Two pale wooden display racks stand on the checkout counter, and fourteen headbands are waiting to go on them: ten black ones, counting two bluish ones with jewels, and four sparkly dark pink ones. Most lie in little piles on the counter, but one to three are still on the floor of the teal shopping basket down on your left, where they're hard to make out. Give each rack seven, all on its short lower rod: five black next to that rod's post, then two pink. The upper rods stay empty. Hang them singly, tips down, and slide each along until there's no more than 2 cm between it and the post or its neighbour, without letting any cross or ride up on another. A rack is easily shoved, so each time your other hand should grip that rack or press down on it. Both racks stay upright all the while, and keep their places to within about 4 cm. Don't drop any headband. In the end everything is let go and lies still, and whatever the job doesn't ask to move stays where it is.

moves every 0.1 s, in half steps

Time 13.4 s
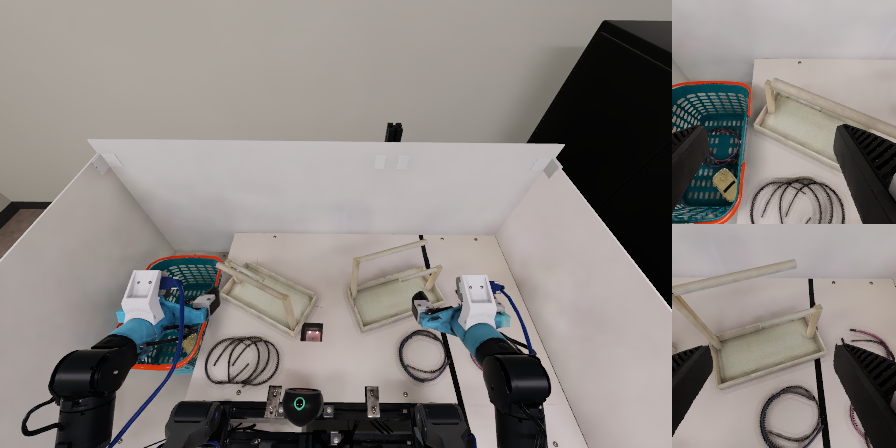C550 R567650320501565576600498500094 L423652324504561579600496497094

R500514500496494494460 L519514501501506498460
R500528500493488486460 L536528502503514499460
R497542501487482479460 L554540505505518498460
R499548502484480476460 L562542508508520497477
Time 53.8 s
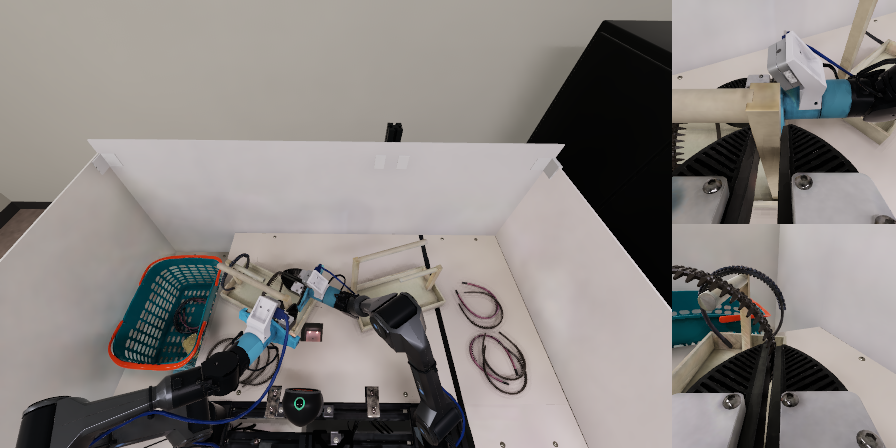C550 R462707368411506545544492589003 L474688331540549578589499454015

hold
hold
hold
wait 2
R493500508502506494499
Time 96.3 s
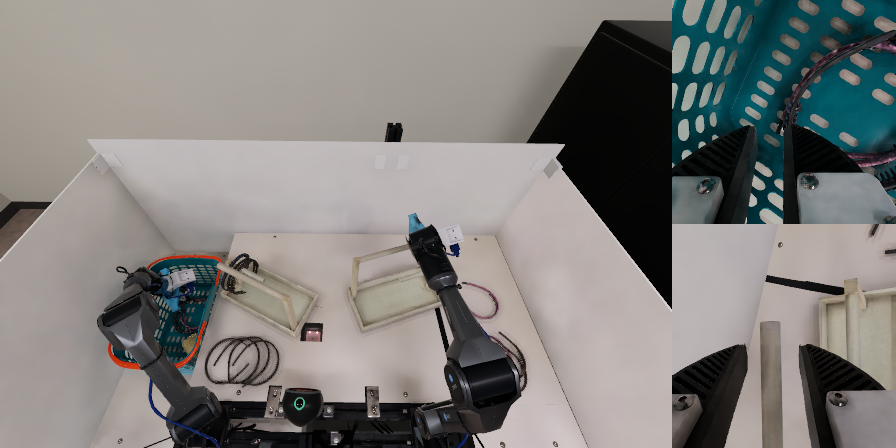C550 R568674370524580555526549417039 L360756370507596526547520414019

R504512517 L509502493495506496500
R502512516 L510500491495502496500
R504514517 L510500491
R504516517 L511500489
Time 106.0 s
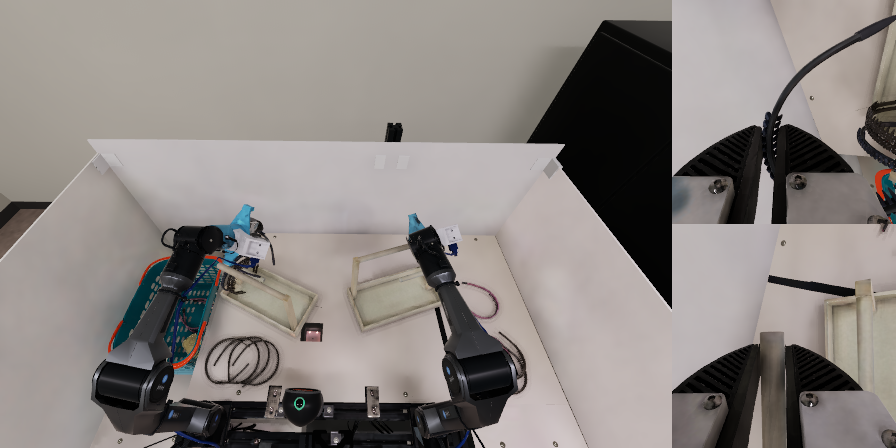C550 R569678373523580556526550418017 L449667378526573563462568437011

L564494496514512502491
L573494491514514502491
L585494487516516502491
L566494492513512501491
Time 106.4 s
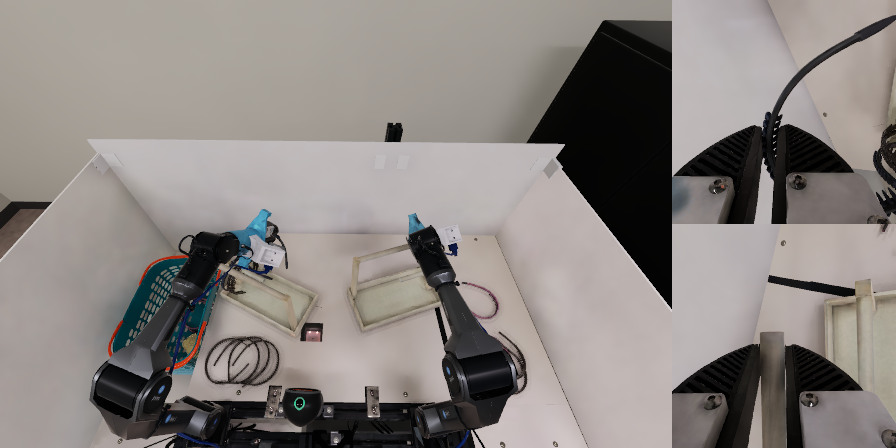C550 R569678373523580556526550418017 L460666376530570565456571445011

L565494488513514501491
L571494484514516503491
L583496476516518504491
L565496483513512501491
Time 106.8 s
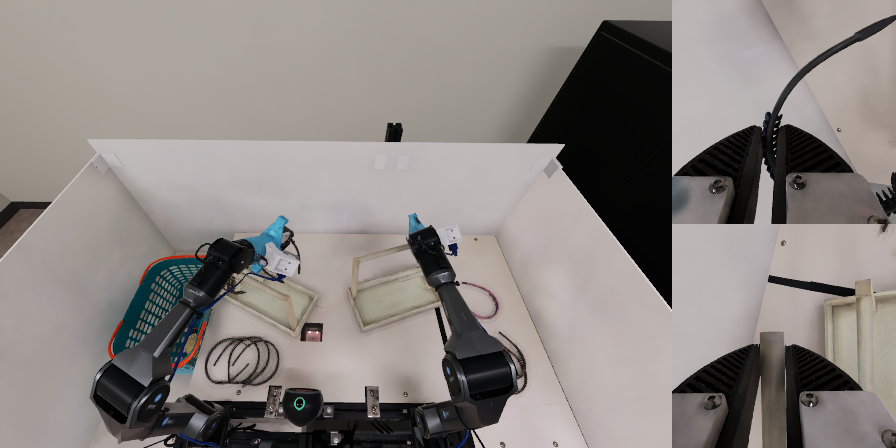C550 R569678373523580556526550418017 L471666372534567565449572452011

L564496481513514501491
L571494475514516502491
L583494467517520500491
L564496476513514499491
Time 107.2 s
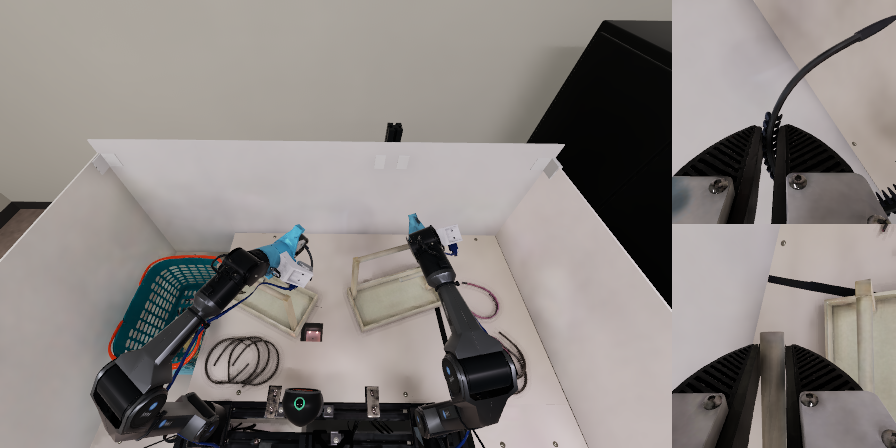C550 R569678373523580556526550418017 L482666367538565566444573461011

L563496474513514499491
L569496468515516500491
L581496460515520500491
L566496471513518499491
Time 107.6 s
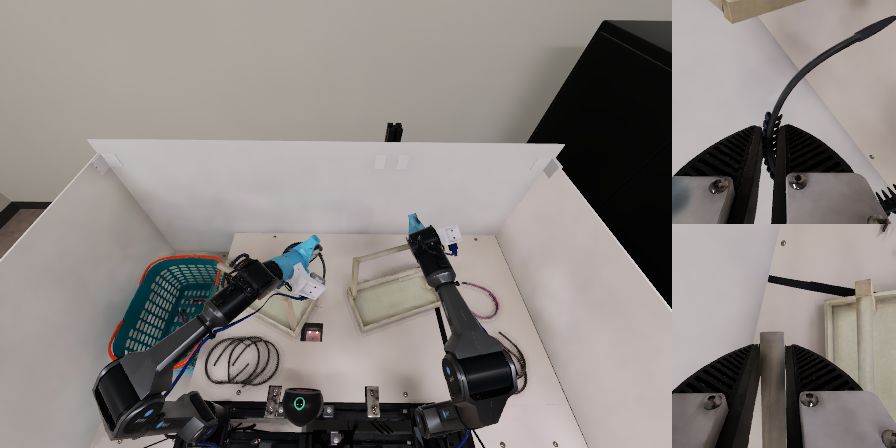C550 R569678373523580556526550418017 L492666361543561566440574470011

L565496468513518499491
L569500463513520499491
L581504455513524499491
L565502464512518498491
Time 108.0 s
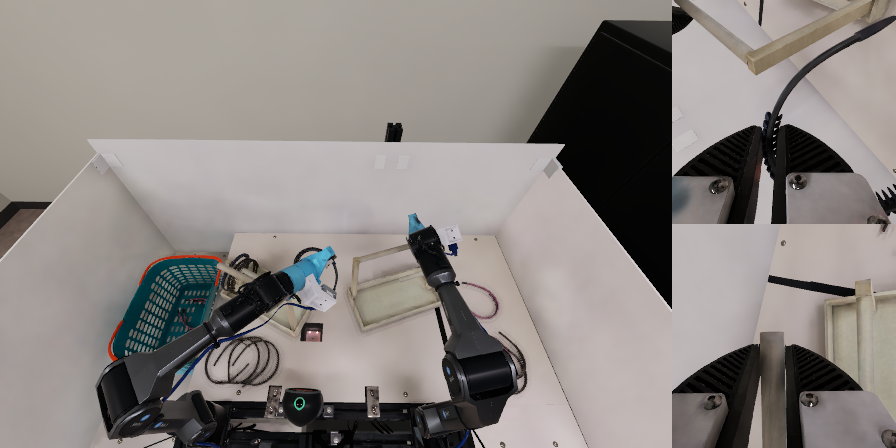C550 R569678373523580556526550418017 L501666355549558565437575481011

L567506463512520496491
L571512458512522498491
L581514449513526499491
L568514461510522497491
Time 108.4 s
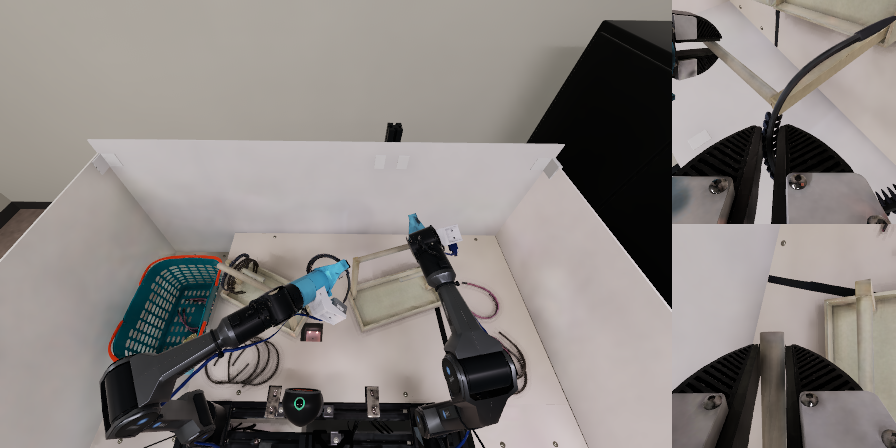C550 R569678373523580556526550418017 L511666348556554563436576492011

L569520459510522497491
L573524454509526499491
L581528444511530500491
L566524456509524499491
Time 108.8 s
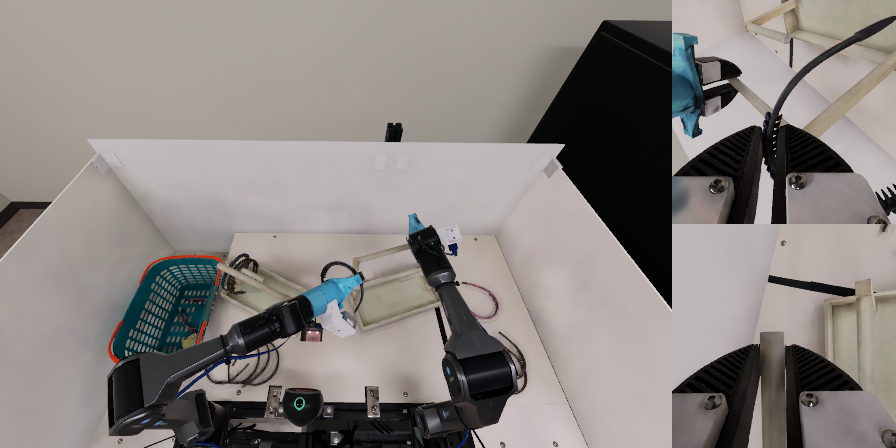C550 R569678373523580556526550418017 L520668341564551558436577503011

L566526456509526499491
L572530451511528500491
L574532450511530500491
L581540451514534502491
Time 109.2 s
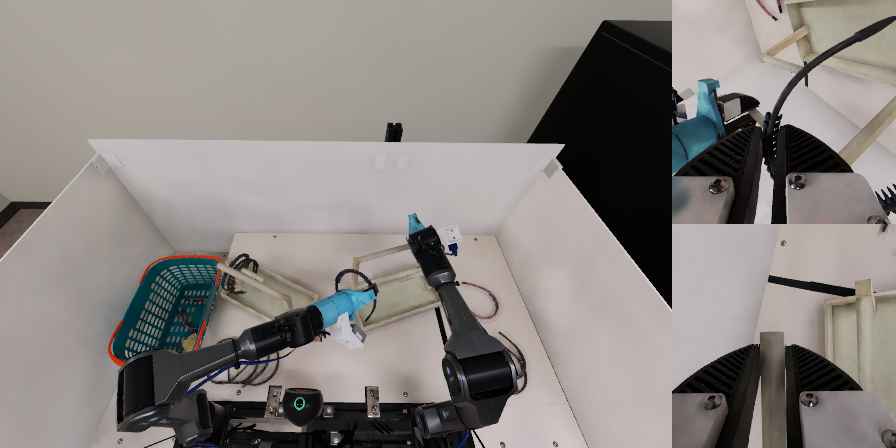C550 R569678373523580556526550418017 L530671335571548552437576516011

L584544454519538501491
L563534467514530502491
L561538477516530502491
L564542485521532502491
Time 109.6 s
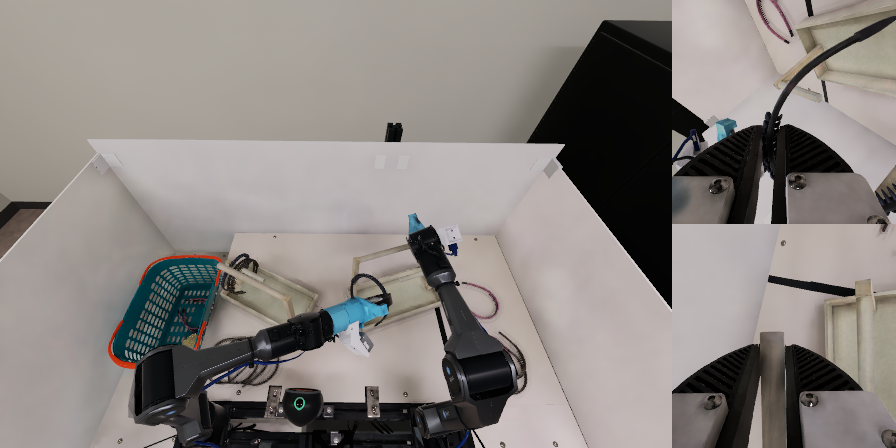C550 R569678373523580556526550418017 L539677331577545545439572533011

L568552498524536504491
L565558509530536506491
L556562521534536507491
L550560527534534507491
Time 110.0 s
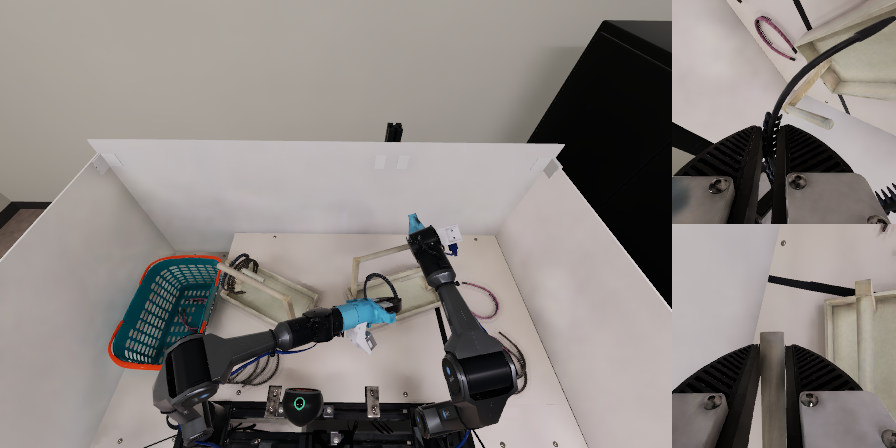C550 R569678373523580556526550418017 L548687334582543537443563553011

L536540517524524504491
L528536511520520504491
L524534510516518502491
L522534509514516502491
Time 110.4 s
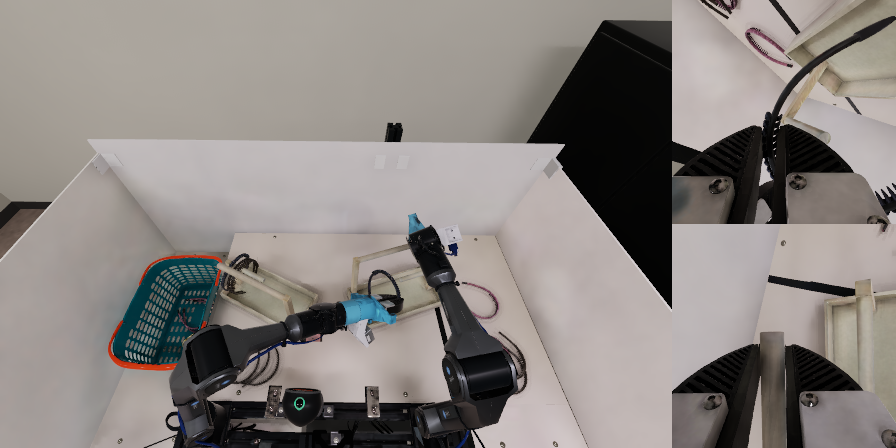C550 R569678373523580556526550418017 L551694338584543534446554564011

L518524503511514500491
L514522503510512502491
L514518503509510499491
L514518502509510499491
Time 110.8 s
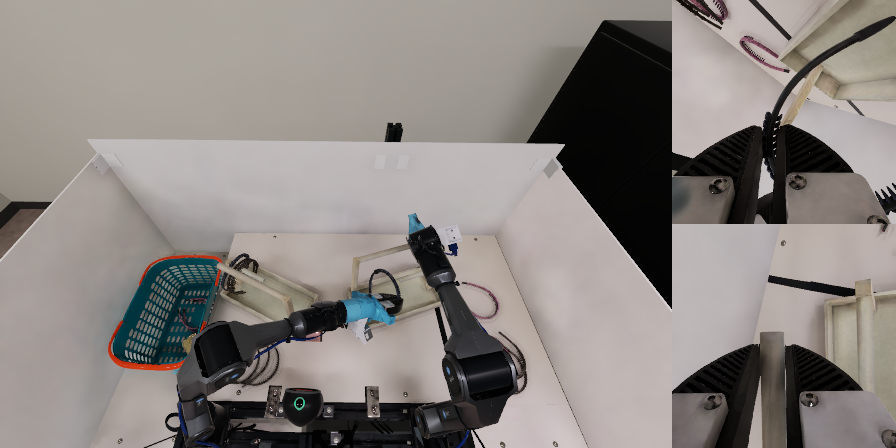C550 R569678373523580556526550418017 L552698340584543533448549569011

L513518501509510499491
L513516501505508498491
L513514501505506498491
L514514502505506498491
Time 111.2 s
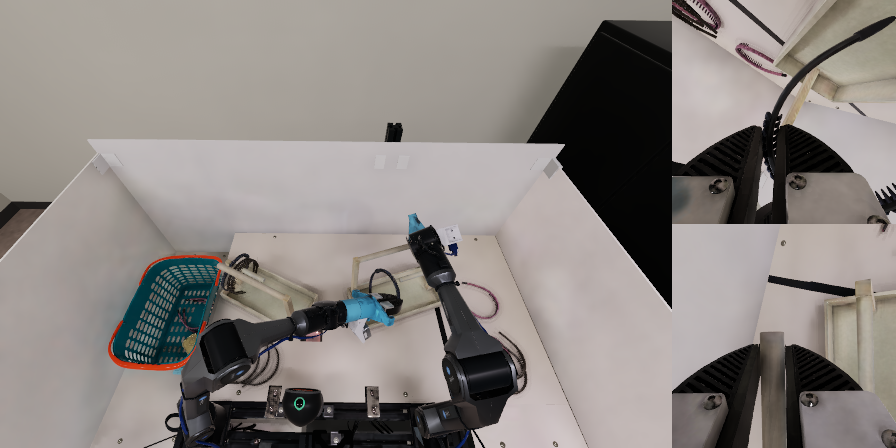C550 R569678373523580556526550418017 L552701341584544532448545573010

L513512501503506497491
L512506498502506496491
L510502496
L510498496
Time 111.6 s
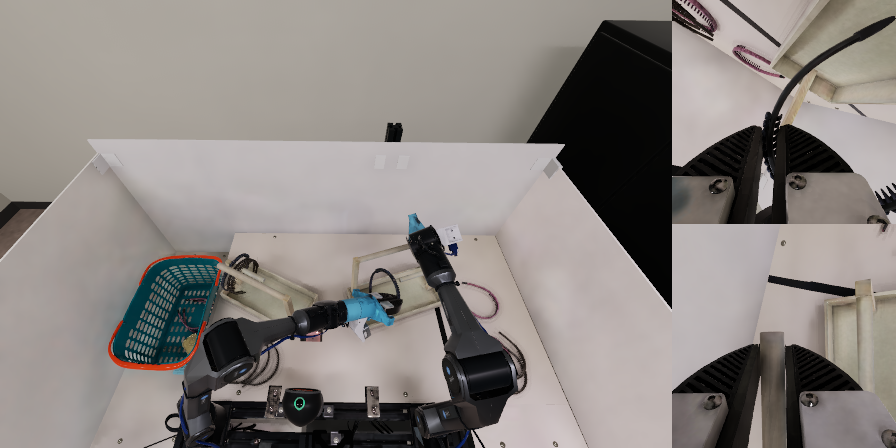C550 R569678373523580556526550418017 L552702342584544532449544573010

L509498493
L509500493
L509502495
L506502496
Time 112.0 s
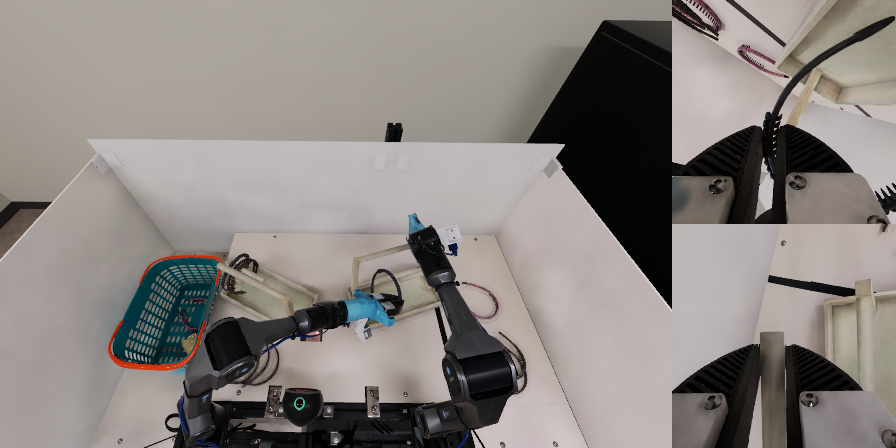C550 R569678373523580556526550418017 L553702341585543531451545574010

hold
hold
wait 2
L502496501499502493491
L504492502497506486491
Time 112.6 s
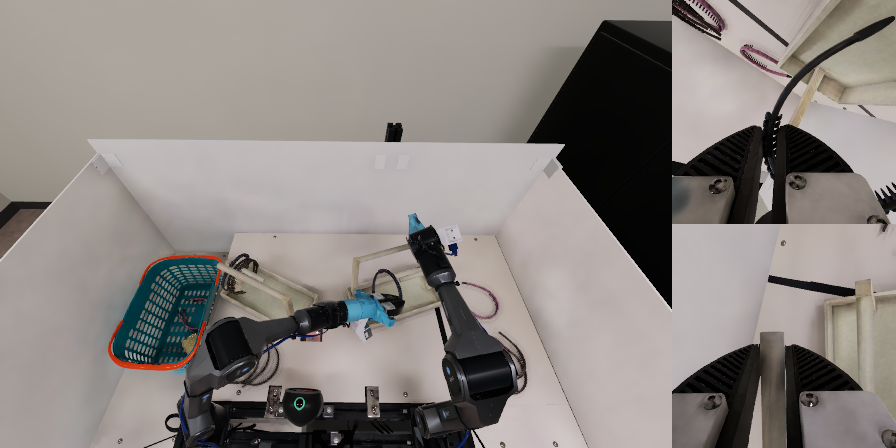C550 R569678373523580556526550418017 L554702341587541529453546575010

L506490502493510480491
L504492502492510477491
L504496500491510479491
L506496496491512479491
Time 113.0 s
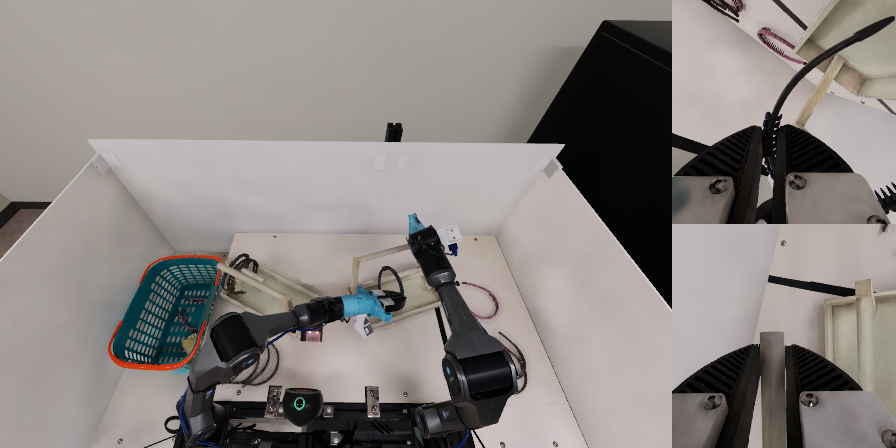C550 R569678373523580556526550418017 L555699342593530524463554576010

L528502505493508486491
L547506511494504493491
L542506508
L541504506
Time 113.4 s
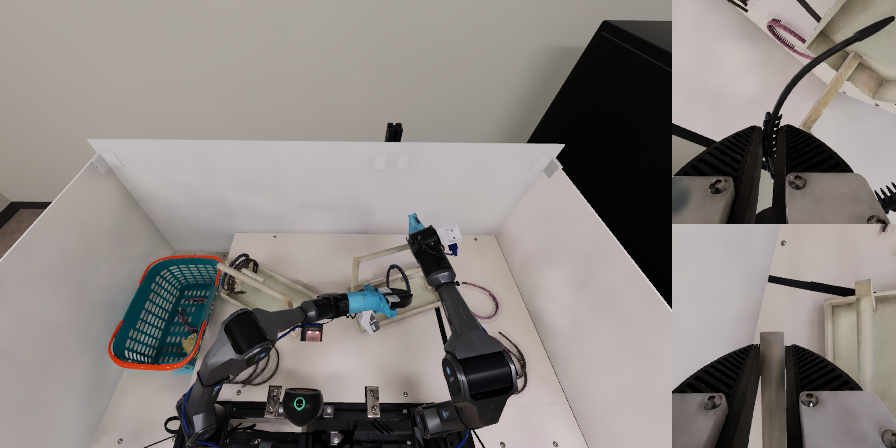C550 R569678373523580556526550418017 L562700344595525520469557576010

L541508506
L534510507
L527512507
L524514505
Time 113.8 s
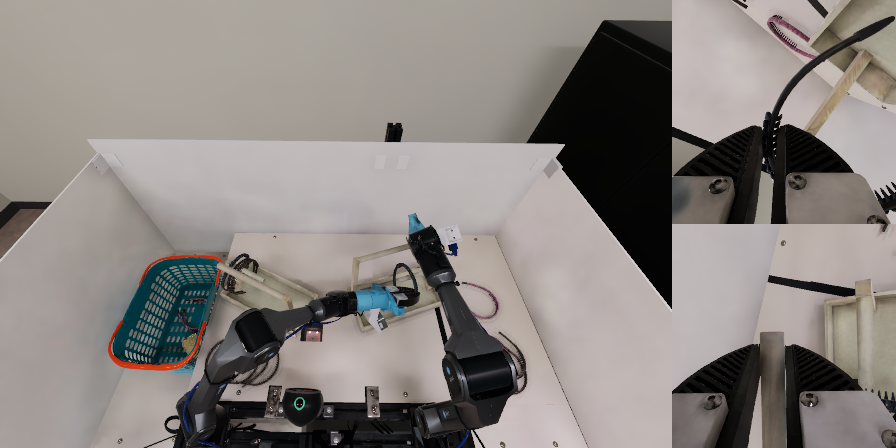C550 R569678373523580556526550418017 L567700346595524520469557576010

L522512505
L520512504
L518512503
L516512502
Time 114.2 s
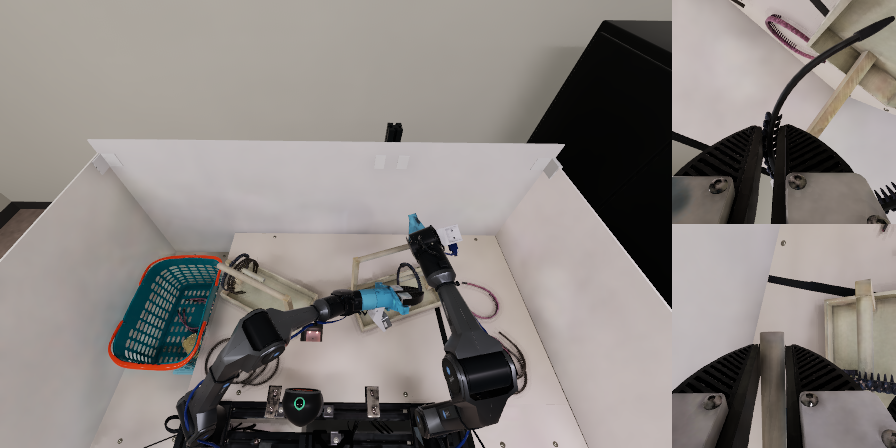C550 R569678373523580556526550418017 L570701347595525520469557576010

L516512502
L516510502
L511508500
L505506498
